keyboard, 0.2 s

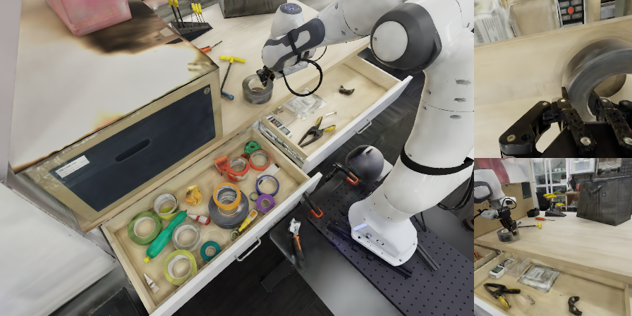R 131 745 860, -9 98 16, -87 0 -50, 31. Camera 800, 0 84 54, 100 0 0

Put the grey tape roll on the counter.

> x31
